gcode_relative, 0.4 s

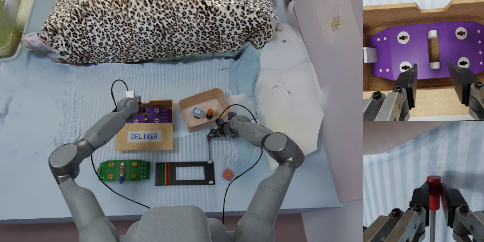R 561 -190 28, 10 42 -90, -2 -91 -42, 17. L 677 199 145, 34 -3 -94, 1 -100 4, 36. Camera 55 -22 1418, 40 -1 -91, -3 -100 -1

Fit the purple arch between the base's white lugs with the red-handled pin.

T1 G91 G1 X0.0 Y0.0 Z0.0 A0.0 B0.0 C0.0 S0.0
T2 G91 G1 X29.7 Y-8.3 Z-15.1 A0.8 B-0.1 C0.0 S35.7
